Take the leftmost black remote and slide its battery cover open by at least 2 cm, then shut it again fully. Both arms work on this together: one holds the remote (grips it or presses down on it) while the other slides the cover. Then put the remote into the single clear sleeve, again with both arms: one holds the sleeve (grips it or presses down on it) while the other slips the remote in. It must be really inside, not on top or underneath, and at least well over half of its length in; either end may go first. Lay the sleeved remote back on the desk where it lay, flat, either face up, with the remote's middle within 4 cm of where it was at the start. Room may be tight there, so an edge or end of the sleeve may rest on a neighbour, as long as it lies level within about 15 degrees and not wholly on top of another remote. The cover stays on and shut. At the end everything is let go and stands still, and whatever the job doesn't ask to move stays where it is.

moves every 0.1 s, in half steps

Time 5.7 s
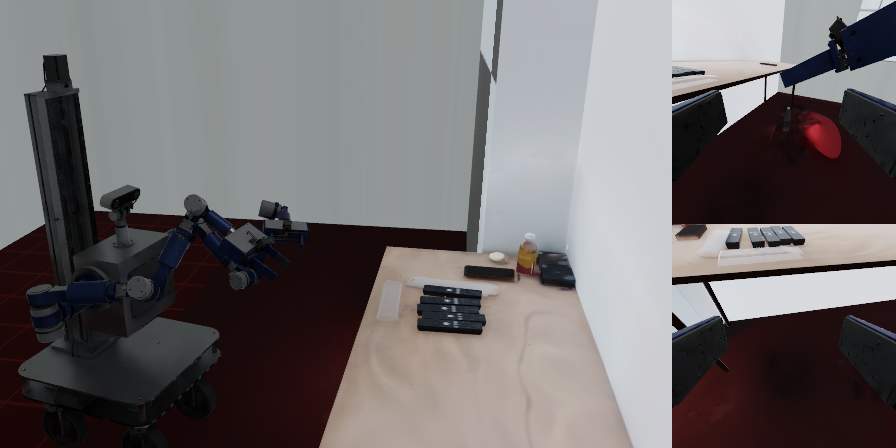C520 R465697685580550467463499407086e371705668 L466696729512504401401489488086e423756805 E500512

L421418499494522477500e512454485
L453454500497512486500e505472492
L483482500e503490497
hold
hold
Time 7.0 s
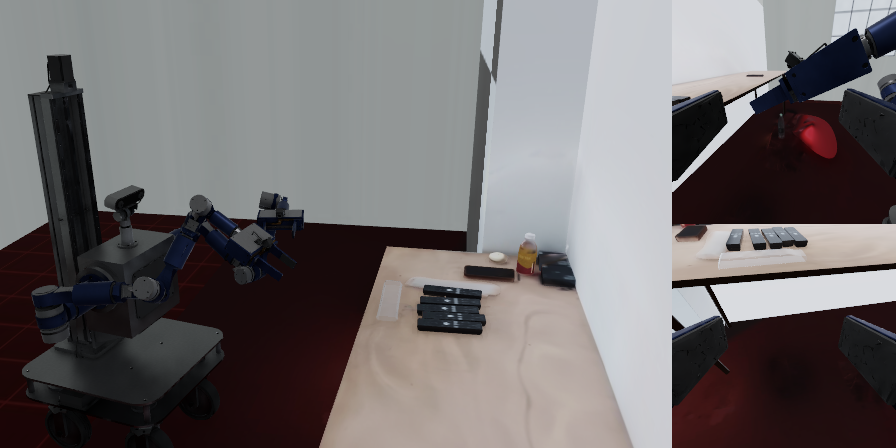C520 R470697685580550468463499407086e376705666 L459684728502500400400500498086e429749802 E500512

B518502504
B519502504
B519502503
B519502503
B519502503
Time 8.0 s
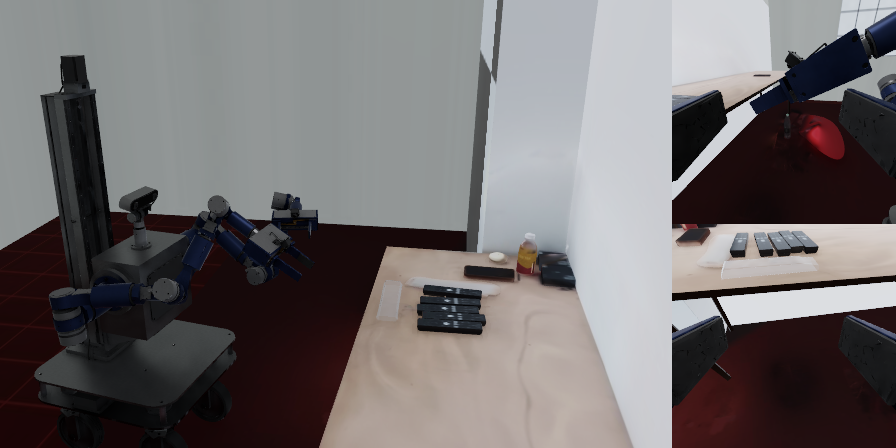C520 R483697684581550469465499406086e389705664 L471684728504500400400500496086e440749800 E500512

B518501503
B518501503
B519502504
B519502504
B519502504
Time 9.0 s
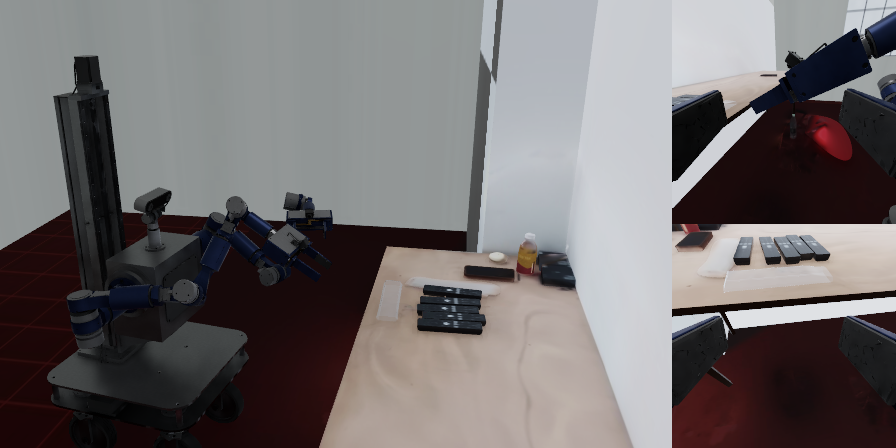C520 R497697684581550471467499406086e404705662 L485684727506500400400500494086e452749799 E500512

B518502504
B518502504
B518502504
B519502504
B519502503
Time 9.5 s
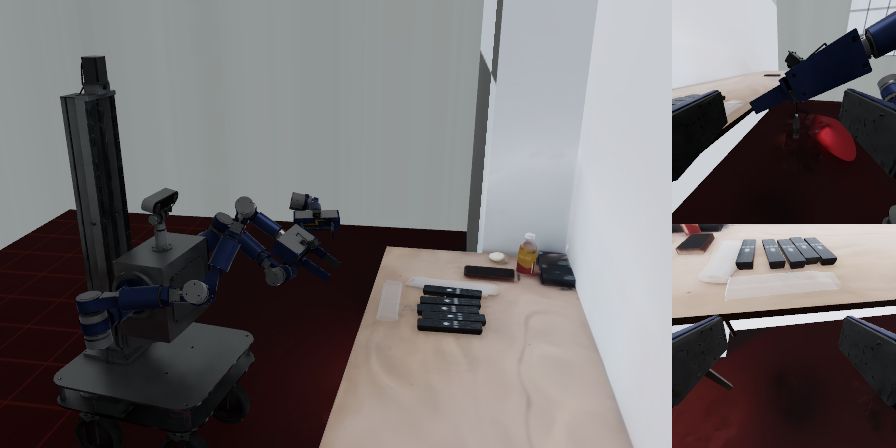C520 R503697684582550472468499405086e410705661 L491684727507500400400500493086e457749799 E500512

B519502503
B519501504
B519501504
B519501504
B519502504
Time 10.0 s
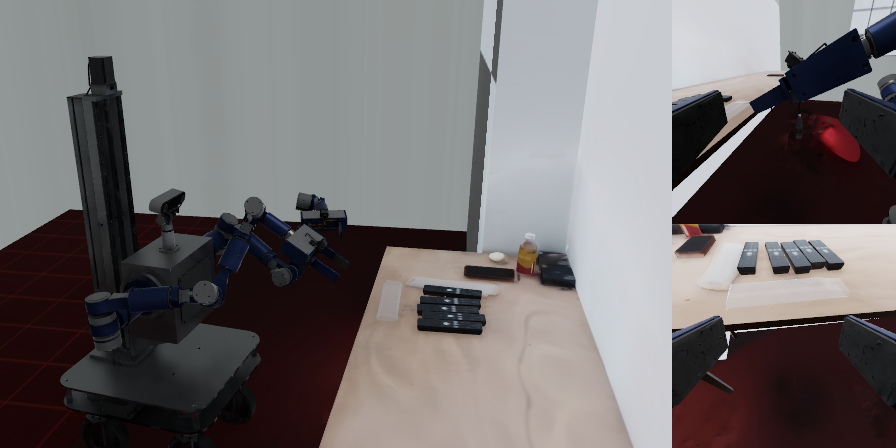C520 R510697684582550472469499405086e417705660 L497684727508500400400500492086e463749798 E500512

B519502503
B519502503
B518502503
B518502504
B518502504
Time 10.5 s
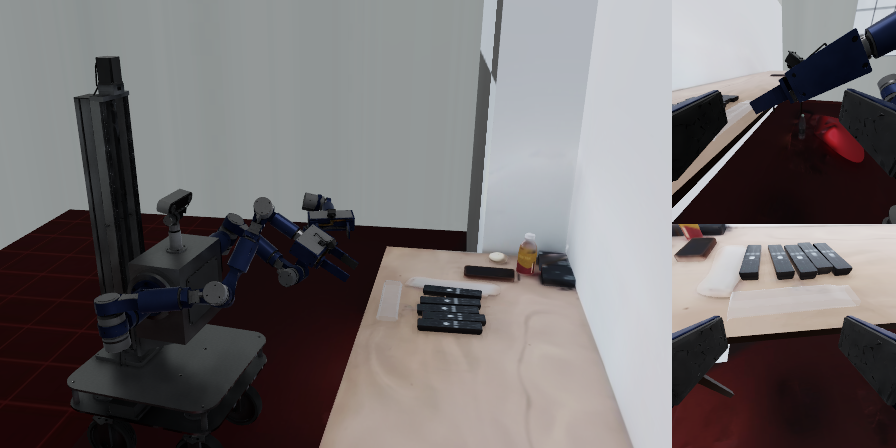C520 R517697684582550473469499405086e424705659 L504684727509500400400500491086e469749798 E500512

B519502504
B519502504
B519502503
B519502503
B519502504
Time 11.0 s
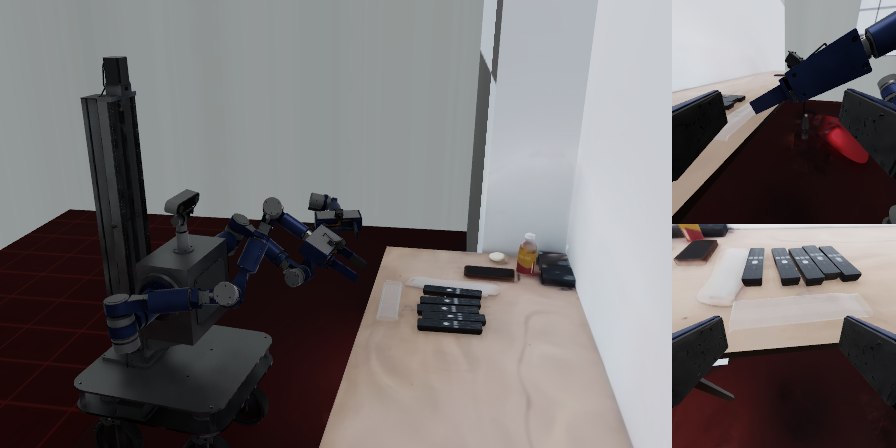C520 R524697684582550474470499405086e431705659 L510684726510500400400500490086e474749797 E500512

B519502504
B519502504
B519502504
B519501503
B519501503
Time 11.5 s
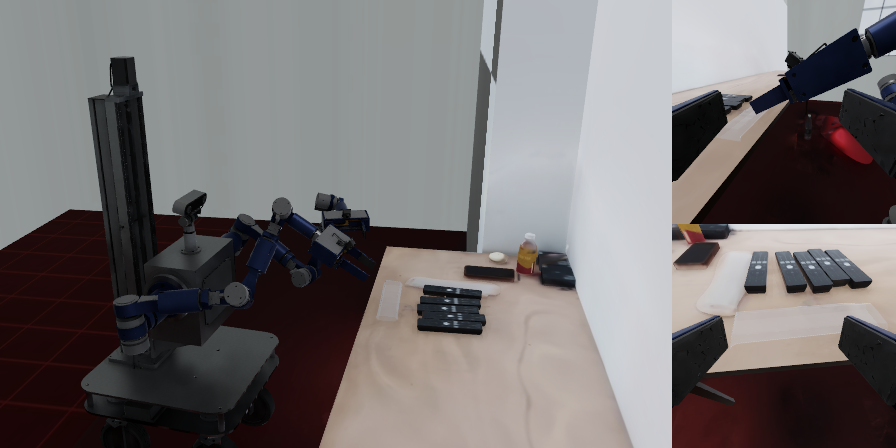C520 R531697684583550475471499404086e439705658 L517684726511500401401500489086e480749797 E500512

B518501503
B518502503
B518502504
B519502504
B519502504
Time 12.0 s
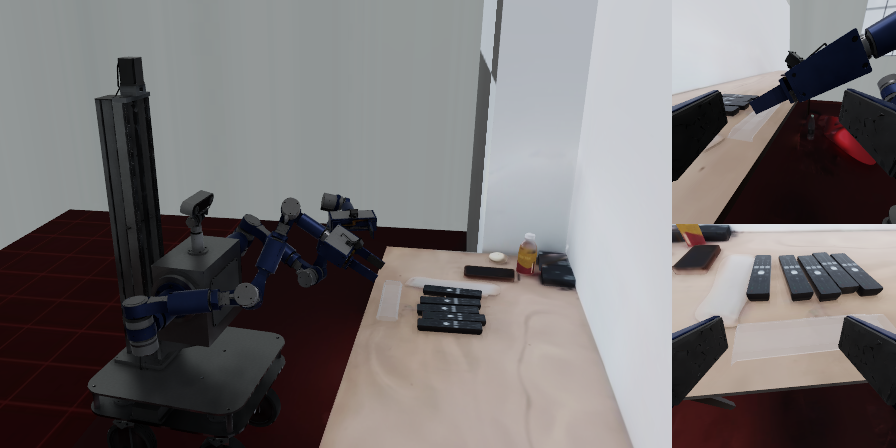C520 R537697684583550475472499404086e445705657 L523684726512500401401500488086e486749797 E500512

B519502504
B519502504
B519502504
B519502503
B519502503
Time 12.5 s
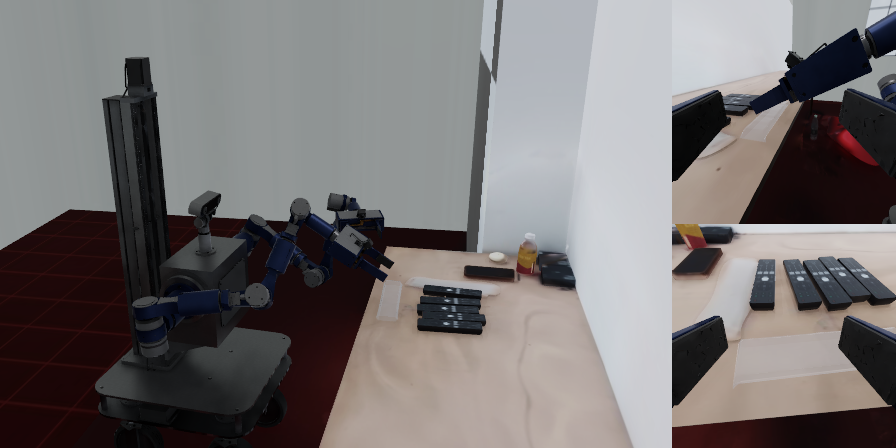C520 R543697684583550476473499404086e452705657 L529684727512500401401500488086e491749796 E500512

B519502503
B519502504
B518502504
B518502504
B518501504
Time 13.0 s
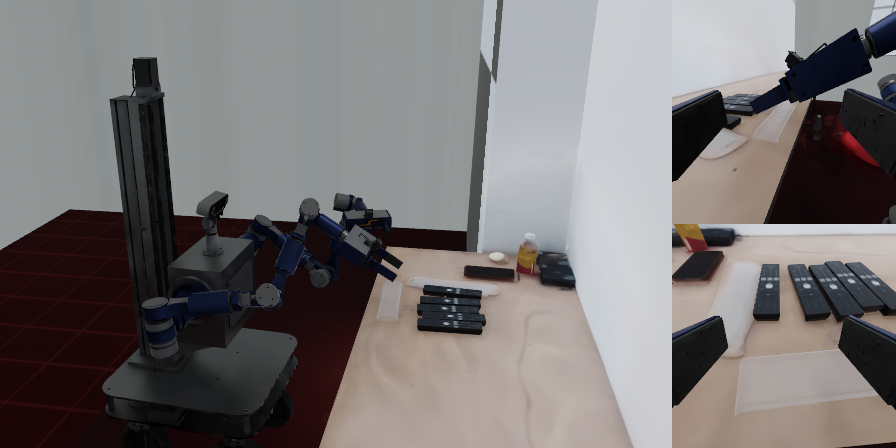C520 R550697685583550477474499404086e459705656 L535684727513500401401500487086e497749796 E500512

B519501504
B519501503
B519502503
B519502503
B519502504
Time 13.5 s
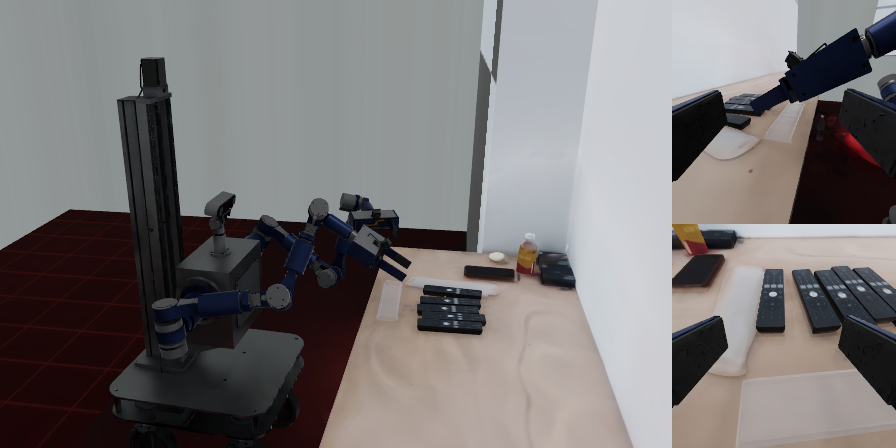C520 R557697685583550478475499403086e466705655 L541684727514500401401500486086e503749796 E500512

B519502504
B519502504
B519502504
B519502504
B519502503
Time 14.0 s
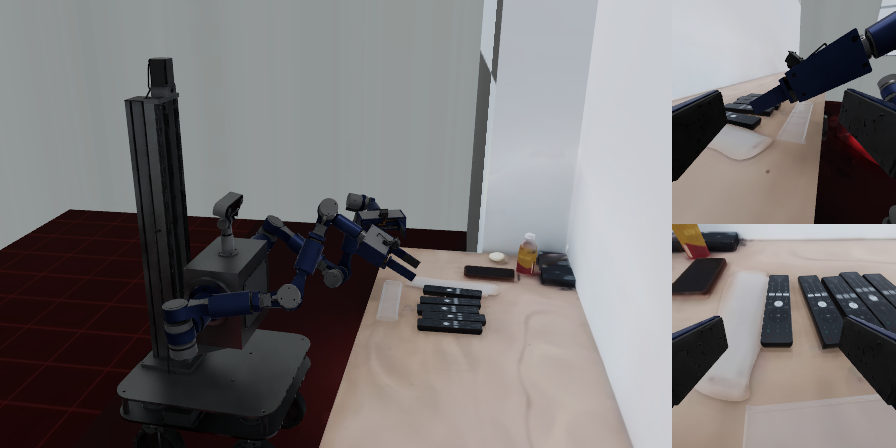C520 R564697685584550478476499403086e473705655 L548684727515500401401500485086e508749796 E500512

B519502503
B519502503
B518501504
B518501504
B513501503
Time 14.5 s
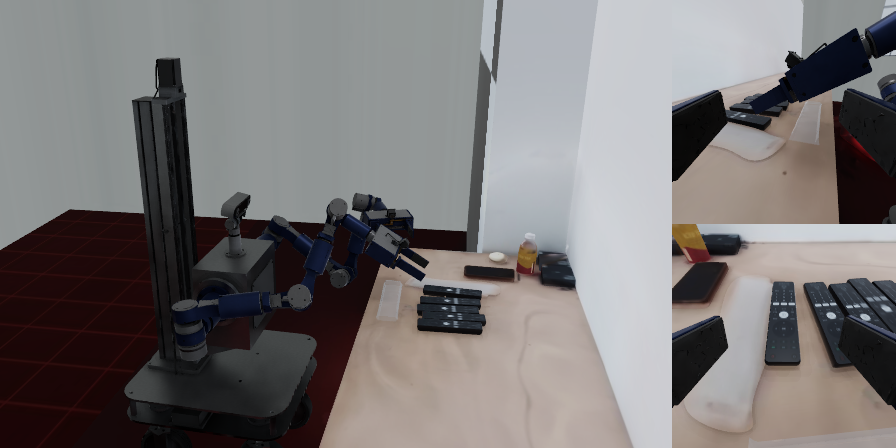C520 R571697686584550479476499403086e480705655 L555684728516500401401500484086e514749796 E500512

B509501502
hold
hold
hold
hold
hold
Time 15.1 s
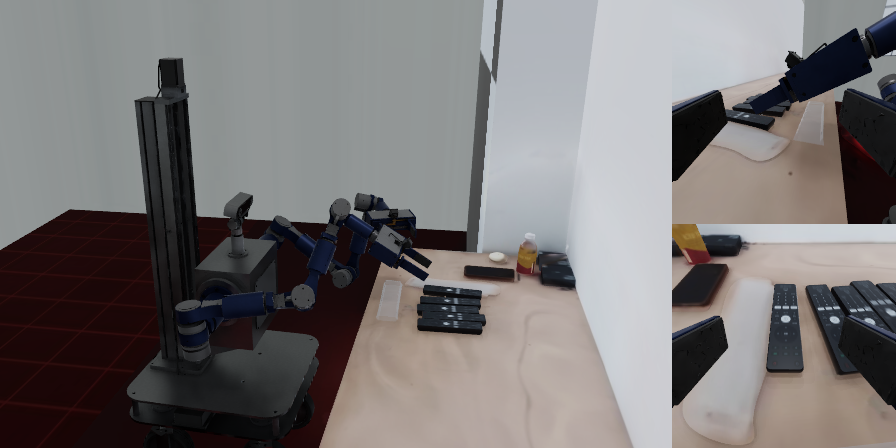C520 R573697686584550479477499403086e482705654 L556684728516500401401500484086e516749796 E500512

R504512497500502500474
R507522496500502500474
R509524496500500500491
R507522496
R505520497
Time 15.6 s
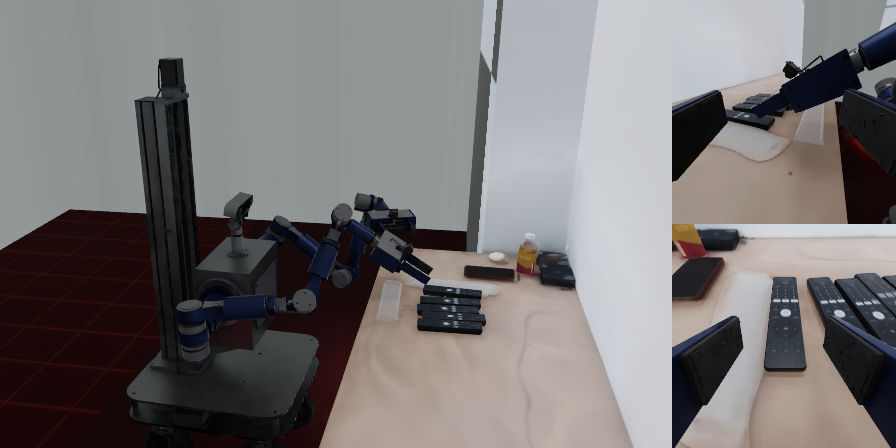C520 R574702686584550479476499403062e483708654 L556684728516500401401500484086e516749796 E500512

R505518497
R505514497500502500500
R506512499
R504512499
R504512499
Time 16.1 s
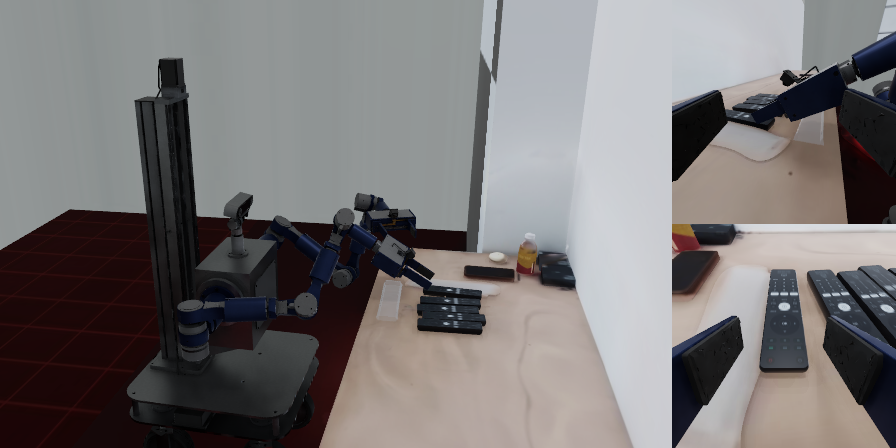C520 R575705685584550478475499403061e484711653 L556684728516500401401500484086e516749796 E500512

R504510499
R504510497
R504508497
R504508499
R504508499
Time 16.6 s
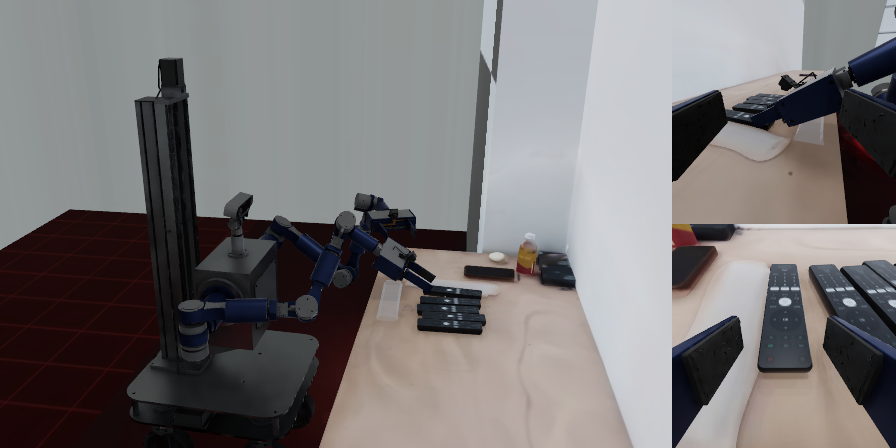C520 R576707685584550478475499403061e484712652 L556684728516500401401500484086e516749796 E500512

R504510499
R504508499
R504508497
R504508497
R504508499
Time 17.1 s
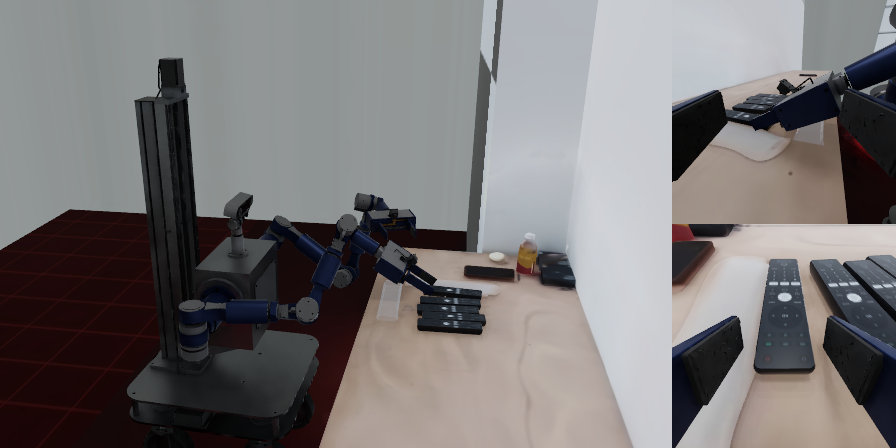C520 R577710685584550478475499403061e484714652 L556684728516500401401500484086e516749796 E500512

R504508499
R504508499
R502504500
hold
hold
hold
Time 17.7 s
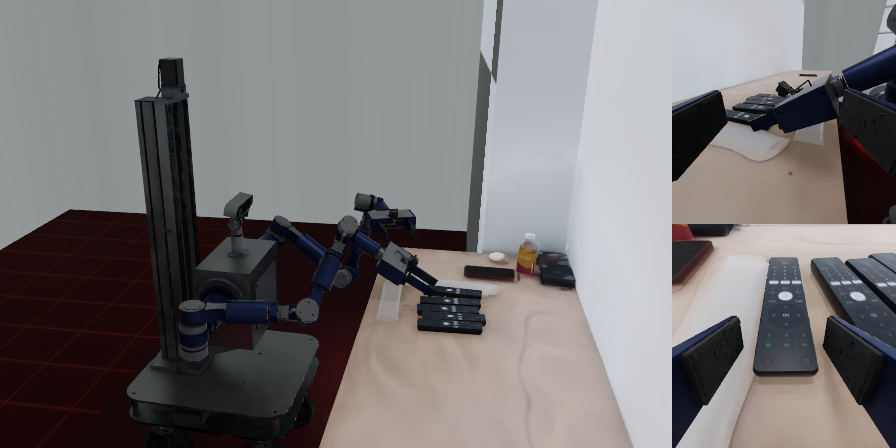C520 R578711684584550479475500403061e485715652 L556684728516500401401500484086e516749796 E500512

R500502500500500500460
R500500500500500500460
R500500500500500500460
R500502500500500500460
R500500500500500500460
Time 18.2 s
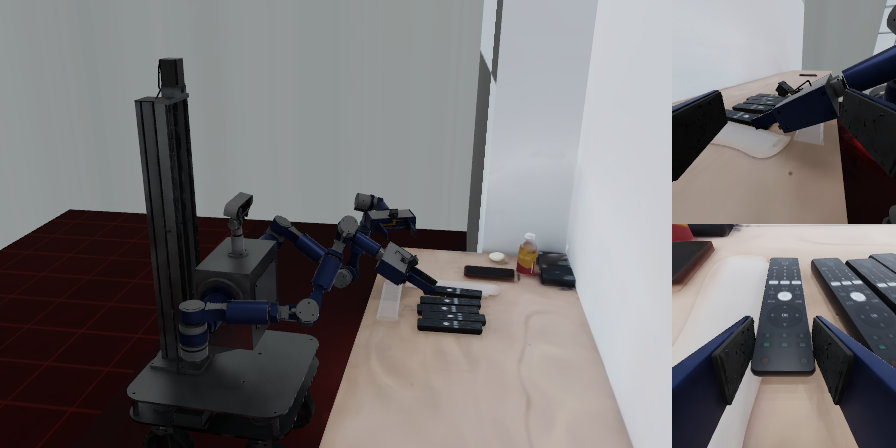C520 R578711684584550479475500403041e485714652 L556684728516500401401500484086e516749796 E500512

R500488500 L499502488500500500460
R498476500 L501502477500500500460
R500474500 L502500473500500500460
R500472500502500498490 L502500473500500500460
R500480500 L500502482500500500467
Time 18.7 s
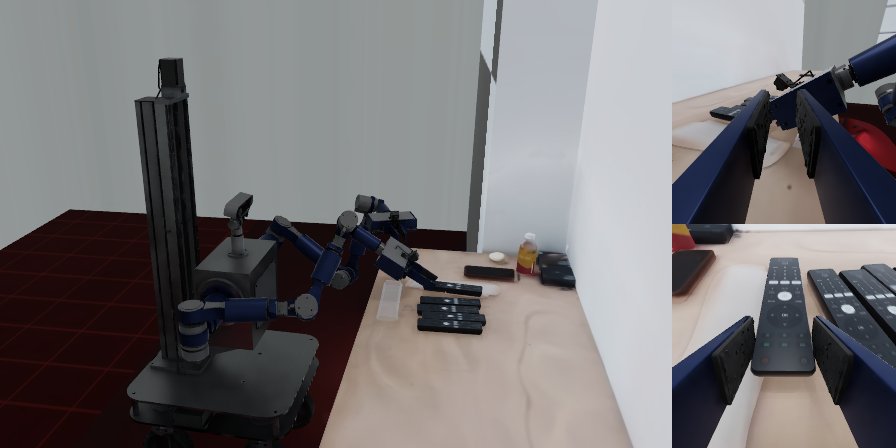C520 R578706684584550478475500403041e484711652 L556684722516500401401500484009e515749793 E500512

R500482500506500499490 L501500485500500500482
R498478500510500498490 L500500480e500502502
R496474499515500495490 L501500475e500504500
R494472499519502494490 L501502475
R494476499517502494490 L502502479
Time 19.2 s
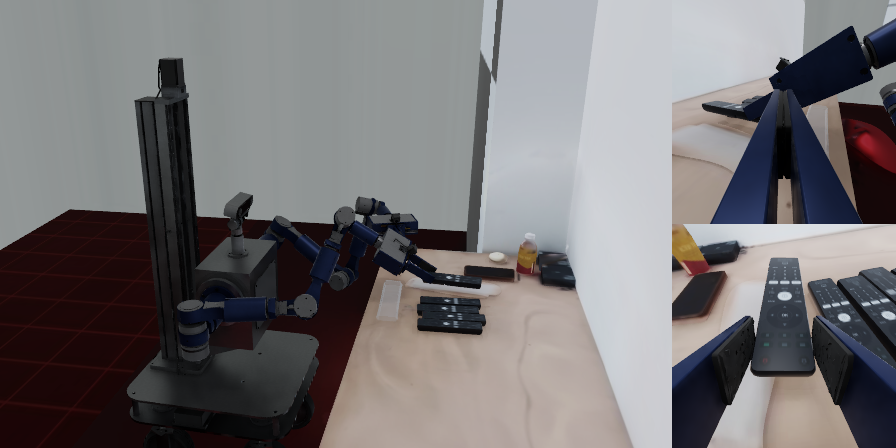C520 R576700684585549484475513404041e484710651 L557685716516500401401500484000e514749792 E500512

R491476498523500493490 L501502477
R489476496529500492490 L501500473
R491482496521502494490 L501500477
R489488496523502493490 L502500481
R485488495529500492490 L500500480
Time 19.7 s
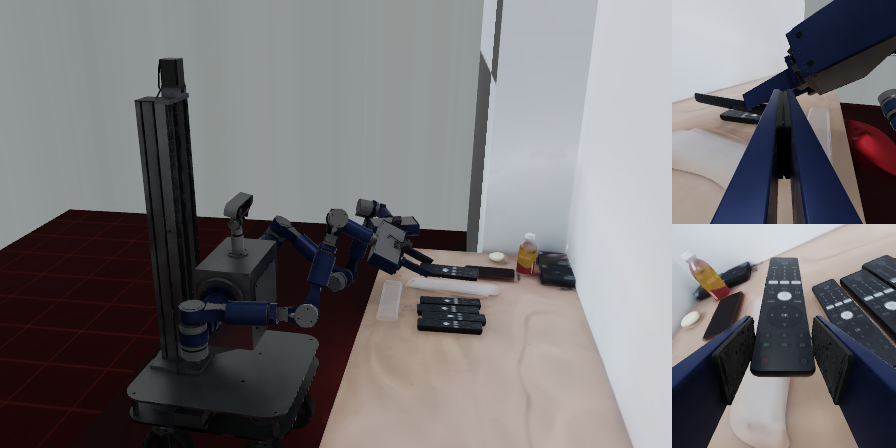C520 R573694684589545495476537410041e485714648 L557685710516500401401500484000e513749789 E500512

R482490493531500491490 L499502478
R480492494534502489490 L501502477
R478494494536502488490 L501500477
R478494492535502491490 L501500477
R478494492535502491490 L501500477e500498500
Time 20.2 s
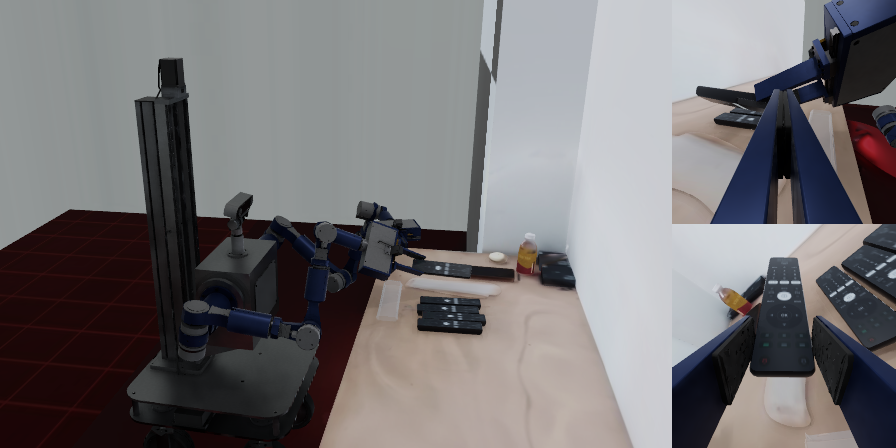C520 R568692682593536507480566428041e486725644 L557685704516500401401500484000e512748786 E500512

R478494494535502491490 L501500477e502498500
R478494492535502491490 L501500477
R478494492534500489490 L502500479
R487496497521500494490 L499500486
R489498496517502494490 L500500488
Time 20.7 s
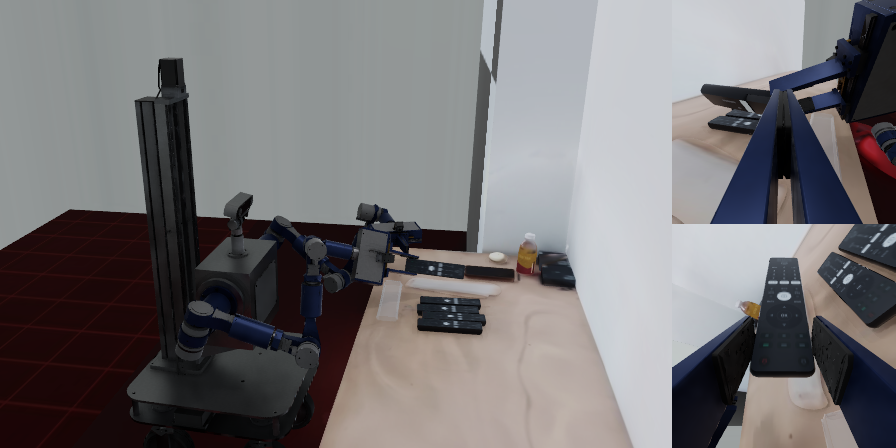C520 R563691681595527514484584448041e486736643 L558685699516500401401500484000e512748785 E500512

R485494495525502493490 L501500485
R487496497523500493490 L501500485
R489496496519500494490 L501500487
R489498496519500494490 L499500488
R487496497519500494490 L499500488
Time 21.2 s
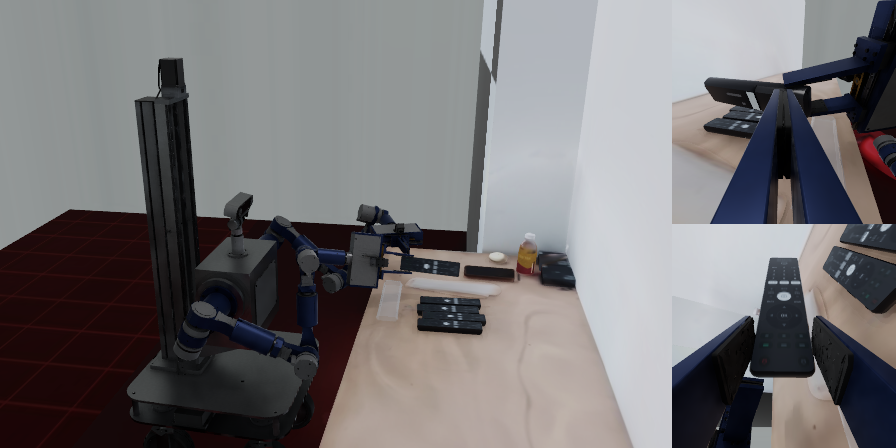C520 R559689679597516518490594468042e484744645 L558685695516500401401500484000e511747784 E500512

R489498496516502497490 L500500490
R491496498514502497490 L500500492
R491496498513500495490 L500500492
R493498497513500495490 L500500492
R493498497511500496490 L500500492
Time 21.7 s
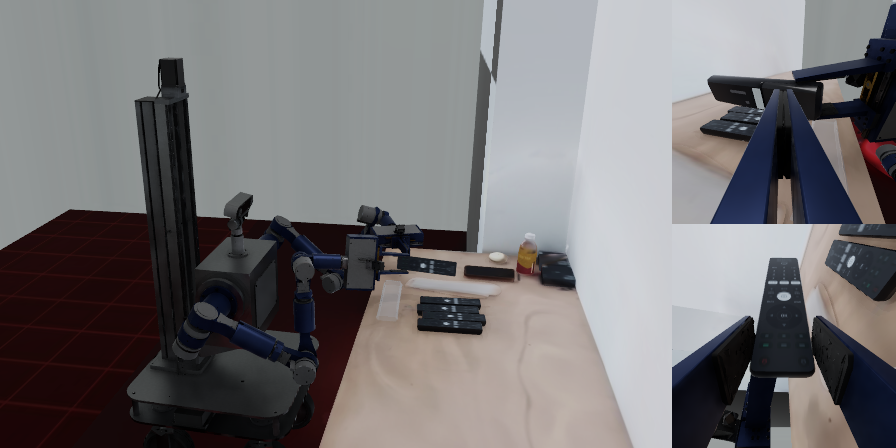C520 R557688679597511519493598479042e483749647 L558686693516500401401500484000e511747783 E500512

R494498499512500498490 L500500492
R493498497512500498490 L501500494
R496498499505500497490
R496498499506502499490 L499498496
R493496497510502498490 L501500494
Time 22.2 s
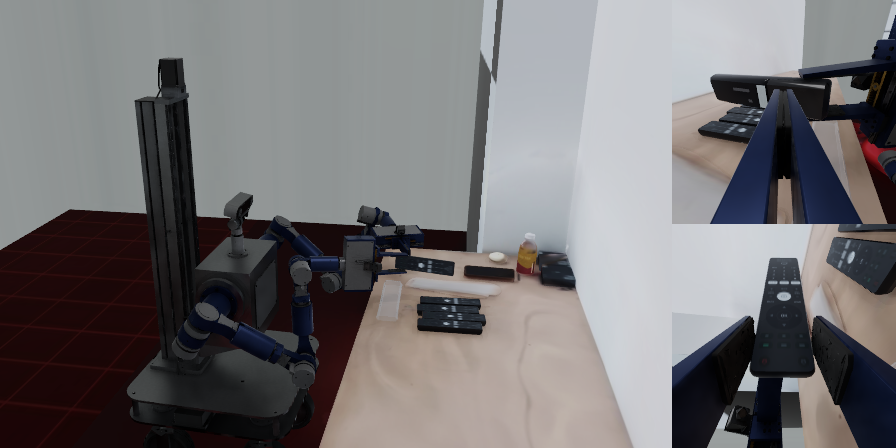C520 R555687678598507520496599489042e482752648 L558686692516500401401500484000e511746782 E500512

R493496497511500496490 L500500492498502500500
R494498499511500496490 L501500494
R494498499512500498490 L501500494
R493498497512500498490 L499500494
R493498497509500496490 L499500494
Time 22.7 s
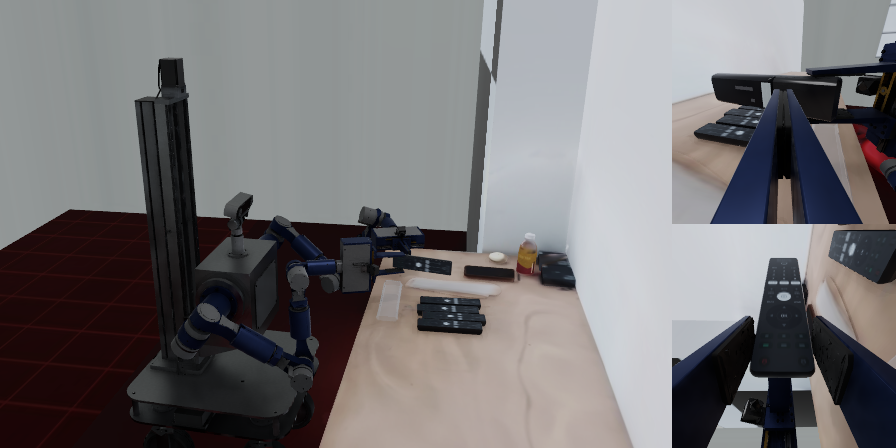C520 R553687678598502520499600499042e480755650 L558686690516499401401499484000e510746781 E500512

hold
hold
hold
hold
L501500487
L505502476502500500500
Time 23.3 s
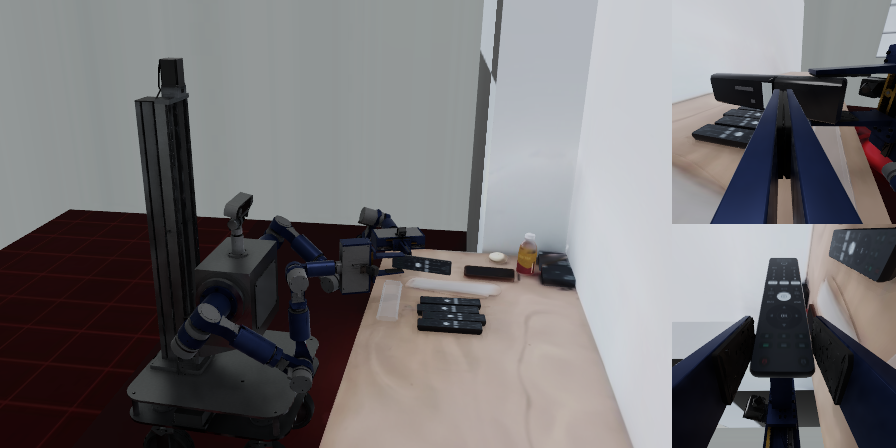C520 R553687678598501520499600500042e480756651 L559686688516500401401499484000e510746781 E500512

L504502473
L505502474
L503502477502498500500
L504502481
L503500485
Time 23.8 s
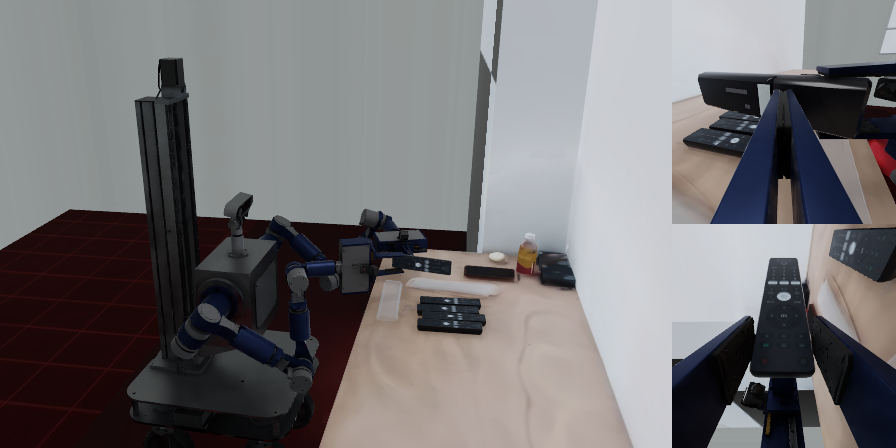C520 R553687678598501520499600500042e480756651 L560686682516501401401500484000e509743778 E500512

L498500488
L492500489
L487502497
L486502503
L486502503
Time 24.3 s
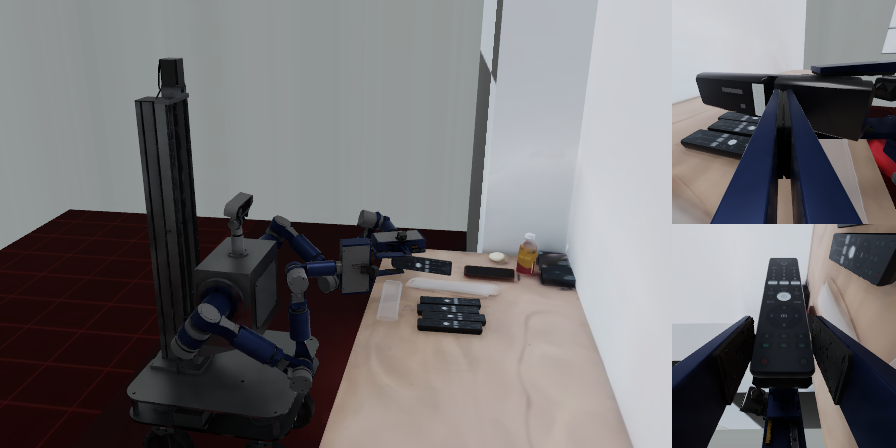C520 R553687677598500519499600501042e480756651 L559686681517501402402501483000e508744777 E500512

L486500503
L488500500
L490500500
L490500502
L490500502
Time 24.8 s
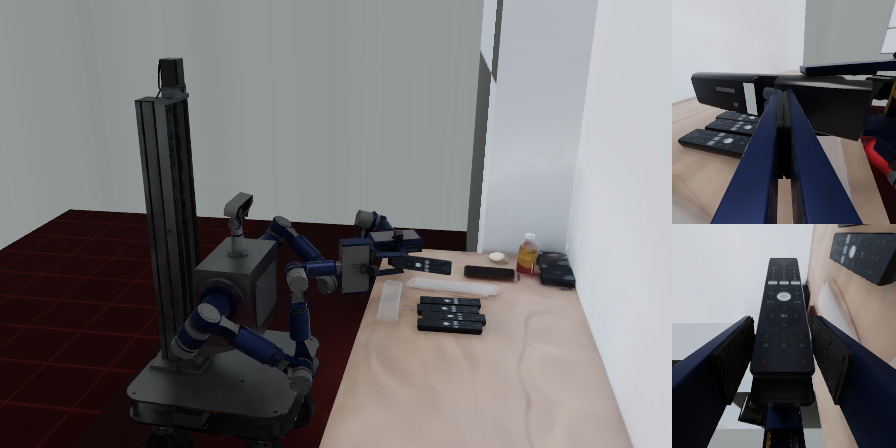C520 R553686677598500519500600501042e480756651 L556686682517501402402501483000e508745777 E500512

L490502500
L490502500
L490500500
L490500500
L490502502
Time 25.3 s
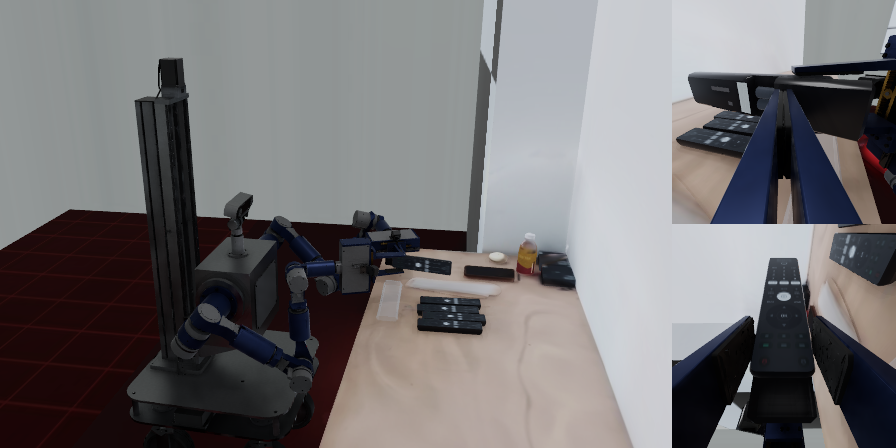C520 R553687677598500519500600501042e480756651 L554686683517501402402501483000e507747777 E500512

L490502502
L490502500
L492500500
L494500499
L496500499
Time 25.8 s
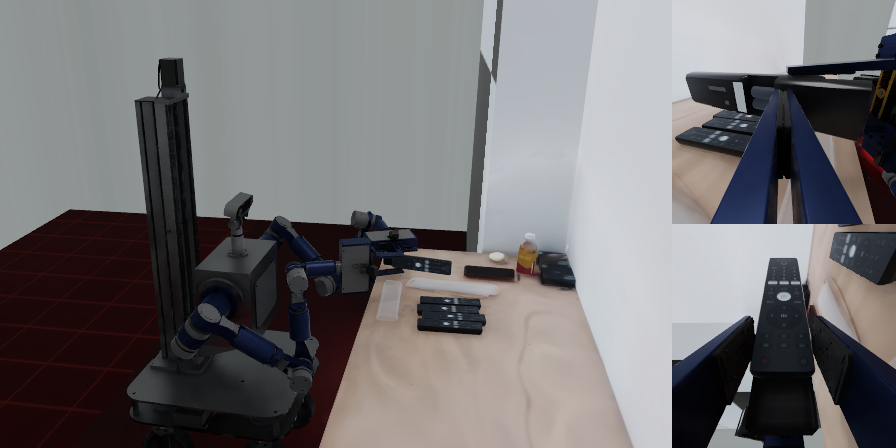C520 R553687677598500520500600500042e480757651 L553686683518501402402501482000e507747777 E500512

L496502499
L496502499
L498502498
L495500497
L495500497
L496502499
L496500499
L498500498
L496502499
L496502499
L495500497
L507500494
L519500492
L523500491
L521500492
L519500492
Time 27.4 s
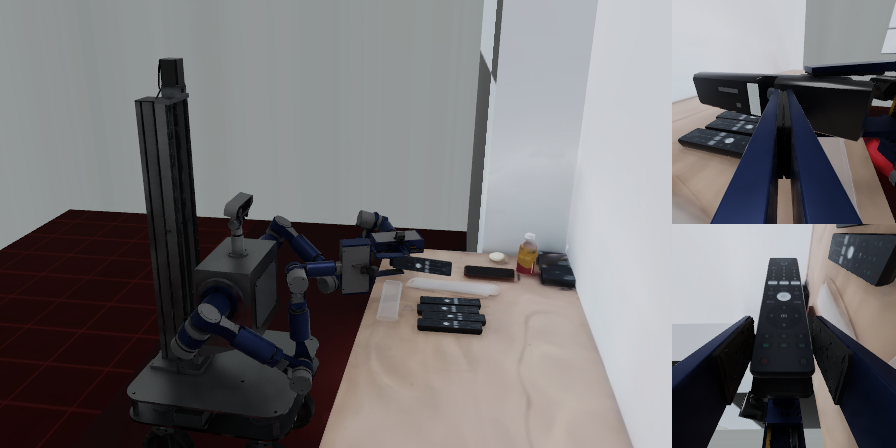C520 R553687677598501519499600501042e480757651 L558687681517501401401500483000e508745777 E500512

L517498492
L515498493
L513500493
L511500494
L511498496
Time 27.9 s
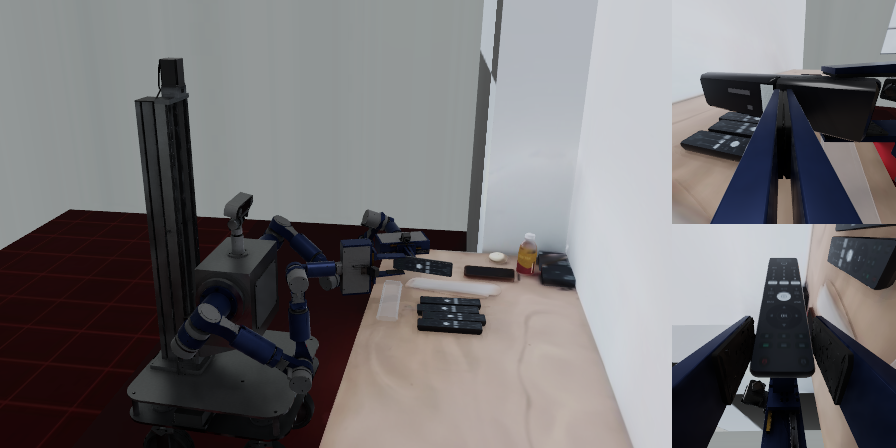C520 R554687676598501519499600501042e480757651 L562687679516501401401500484000e509742778 E500512

L507498503
L504500509
L504500509
L502500508
L502500508
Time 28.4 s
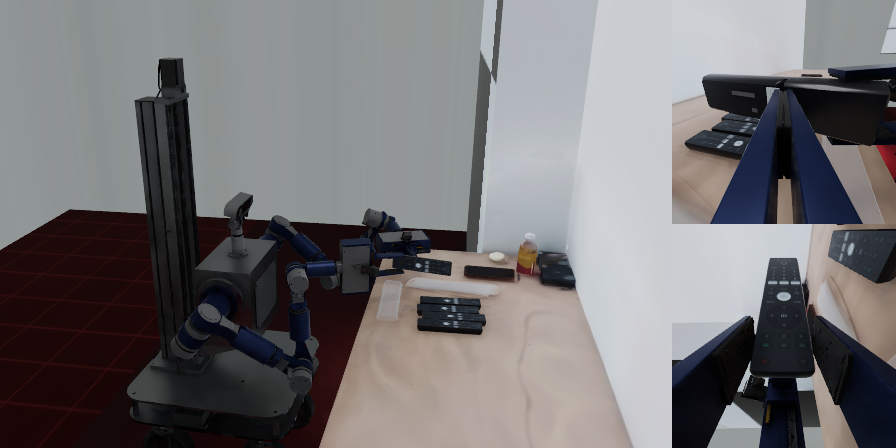C520 R553687678598501520499600501042e480757651 L562686681516501401401500484000e510741779 E500512

L501500506
L504500507
L504500507
L502500508
L502500508
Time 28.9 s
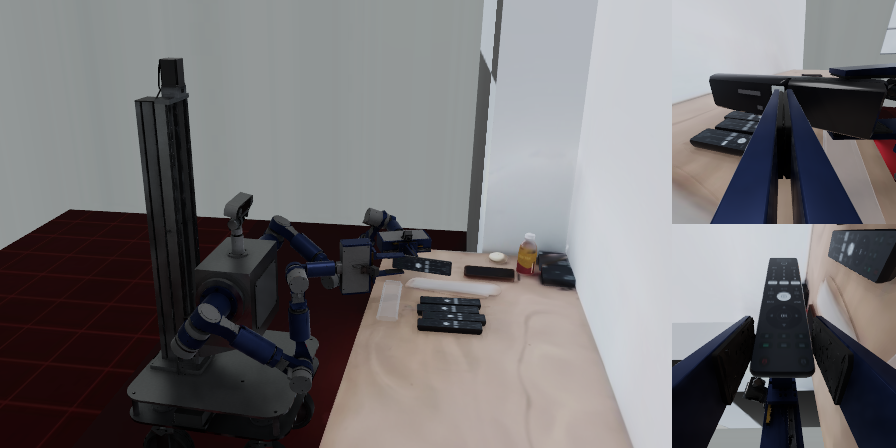C520 R553687678598501520499600501042e480757651 L563686683516501401401500484000e510742780 E500512

L504500507
L502500508
L502500508
L501500506
hold
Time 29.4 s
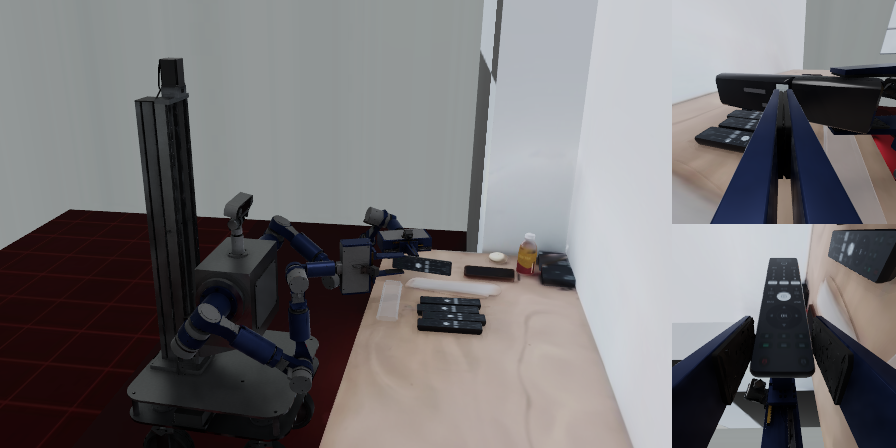C520 R553687678598501520499600501042e480757650 L564686684516501401401500484000e511742781 E500512

hold
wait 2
R492500493489492496490 L496502501502502500500
R483500485480486492490 L492506502502504500500
R480502482480484490490 L493506504502504500500
R480502482479484488490 L493504504504504499500
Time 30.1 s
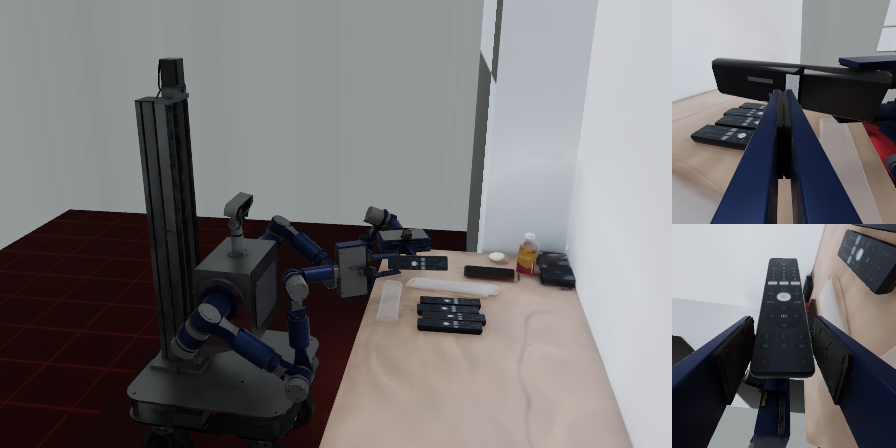C520 R549687676595498531507599487042e480758642 L562687685514503401401501486000e511742781 E500512

R480502482479482488490 L491504504504506499500
R482502481480482490490 L491506504504506499500
R482502481480484490490 L491506504
R480502482480484490490 L491506504502504502500
R480502482480484490490 L493506504504506501540
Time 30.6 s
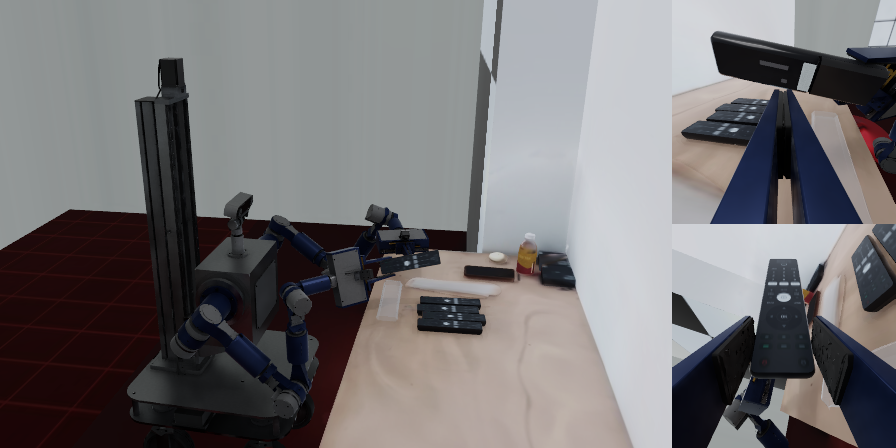C520 R544687671588496546521593469041e477761627 L560689686509506401400501491010e512741783 E500512

R480502482480484490490 L493506504504504499540
R480502482480482490490 L491504504504504499540
R480502482479482488490 L491506504504504501538
R480500482480484490490 L491504504502504502523
R480502482480484490490 L491506504502506500505
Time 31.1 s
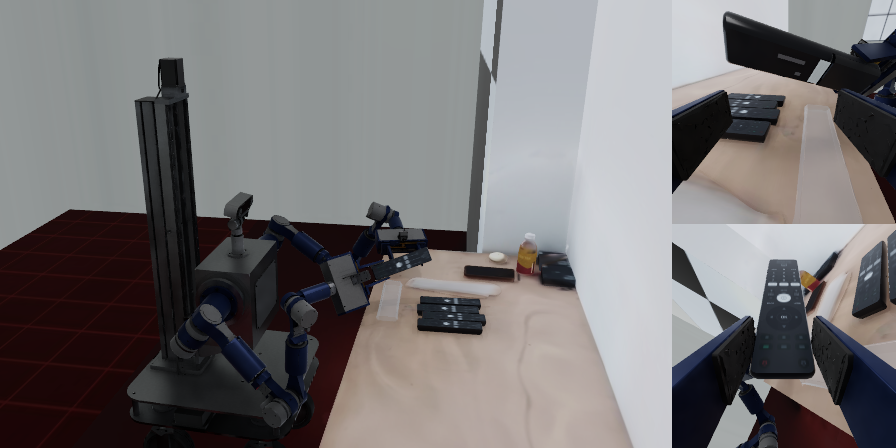C520 R539688667580498560534584457041e474760616 L557690687505509401400501495078e513739784 E500512

R482502481480484490490 L491506504504506499500
R480502482480482490490 L493506504
R480500482480482490490 L493504504504504499500
R480502482480484490490 L491506504504506501500
R478502482478484490490 L491504504504504501500
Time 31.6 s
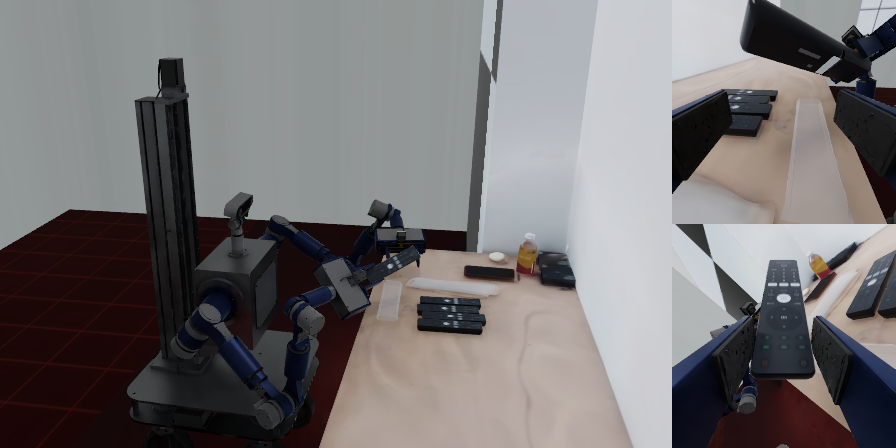C520 R533688662568505573552568447041e473755607 L555692688500513401400501500078e514738785 E500512

R480500482480484490490 L491506504504504499500
R480500482480482490490 L491504504502506500500
R480502482480482490490 L493506504502504500500
R478500482479484488490 L493506504504504499500
R480500482480484490490 L491506504504504501500
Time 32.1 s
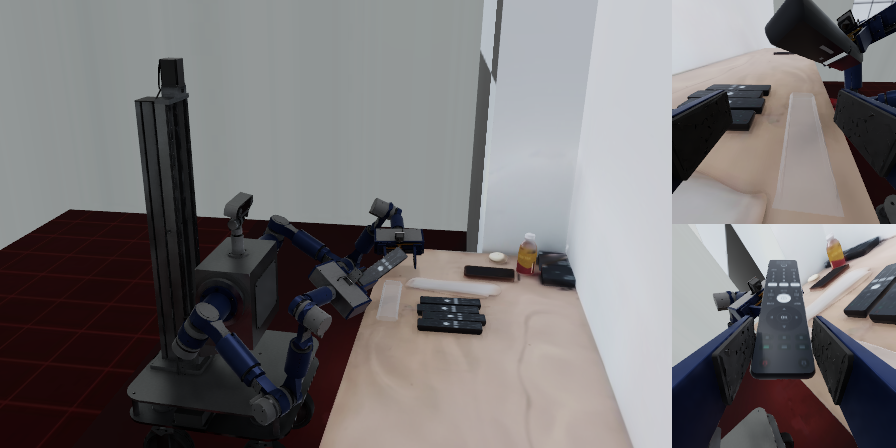C520 R527688657556514581567550445041e472747601 L553693689496516401400501504078e515736786 E500512

R480500482480482490490 L491504504504504501500
R480502482480482490490 L491506504504506499500
R480502482480484490490 L491506504
R478500482478484490490 L491506504502504502500
R480500482480484490490 L493506504504504501500e507492513
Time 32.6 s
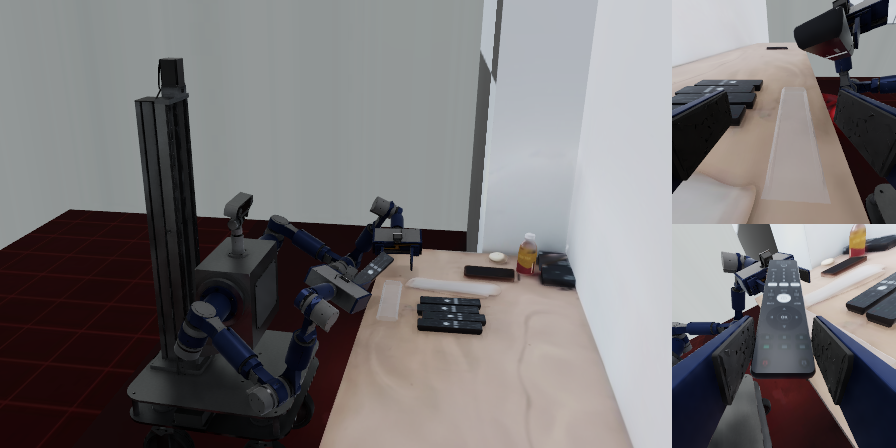C520 R522689652545526586580532449041e471737596 L550695690492519402400501508078e516735787 E500512

R480502484481486490490 L493504504504504499500e507492513
R487500488489490494490 L495502503
R490500490489490496490 L496504503502502502500
R488502490487490495490 L496504503502504502500
R485500489486490493490 L495502503
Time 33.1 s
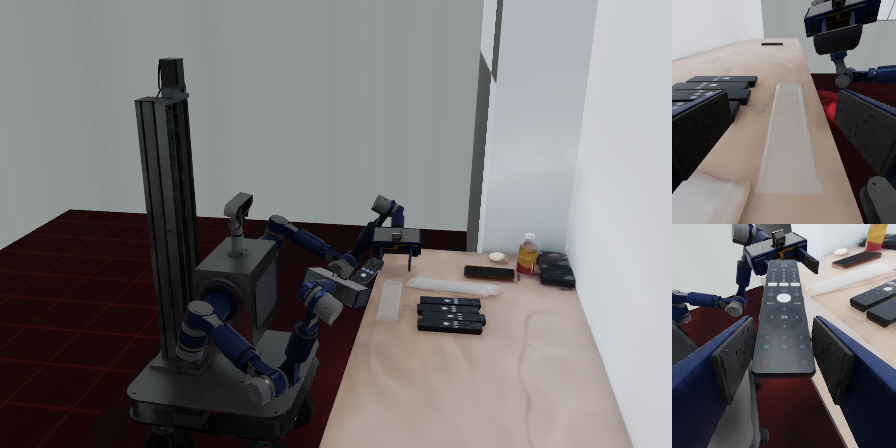C520 R518689649537535586587520454041e471729594 L549696691489521403401500511078e517734789 E500512

R492500493493494495490 L496502501
R492500493493494497490 L496502501502502500500
R490502492491492496490 L496504501
R490500492491494496490 L496502503502502500500
R492500493491494496490 L496502503
